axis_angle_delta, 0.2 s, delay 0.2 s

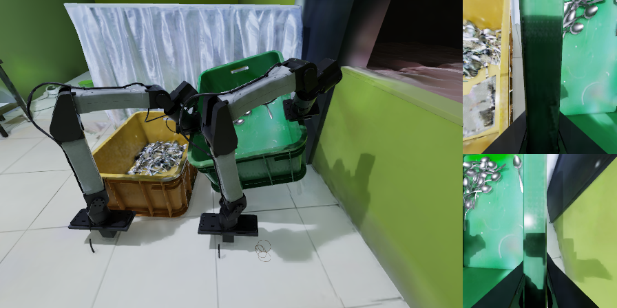R 220 -462 422, 69 -15 -71, 1 -98 21, 16. L 278 -93 316, 54 -32 -78, -5 -94 34, 16. Camera -450 -256 732, 81 3 -58, 4 -100 0

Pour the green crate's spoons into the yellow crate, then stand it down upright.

right position: -0.6 4.9 12.8; rotation: -0.55 -0.78 0.31 16.8; gripper: 0.0
left position: 1.2 2.6 7.7; rotation: -0.39 -0.83 0.40 20.5; gripper: 0.0
